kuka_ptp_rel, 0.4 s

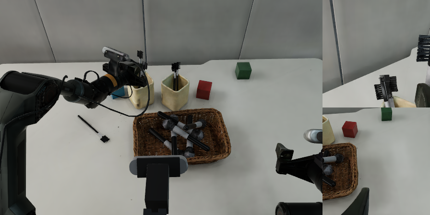R joints 0 -1 -30 -2 64 3, 108 -320 288, 86 -4 -51, -7 -100 -5, 101. L joints -20 122 -67 25 -40 -20, 515 57 181, 79 -57 -23, -58 -82 6, 4. Camera -240 -1 834, 66 -2 -75, -3 -100 0

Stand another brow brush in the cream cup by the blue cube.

L: PTP_REL {A1 0.08, A2 2.93, A3 0.03, A4 -1.02, A5 -2.68, A6 1.55}
L: GRIP(0.0)
